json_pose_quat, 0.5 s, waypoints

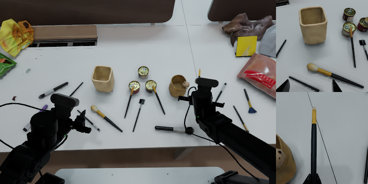R 365 -251 100, 81 -18 -56, -21 -98 0, 5. L 252 216 196, 78 -27 -56, -32 -95 1, 46. Camera -10 7 849, 45 0 -89, -1 -100 0
{"right": {"position": [0.365, -0.251, 0.100], "rotation": [0.049, 0.878, -0.096, 0.467], "gripper": 0.005}, "left": {"position": [0.252, 0.216, 0.196], "rotation": [0.079, 0.871, -0.143, 0.463], "gripper": 0.046}}

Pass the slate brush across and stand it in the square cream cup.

{"right": {"position": [0.365, -0.235, 0.150], "rotation": [-0.051, 0.861, -0.029, 0.505], "gripper": 0.000}, "left": {"position": [0.280, 0.176, 0.208], "rotation": [0.160, 0.869, -0.134, 0.449], "gripper": 0.045}}
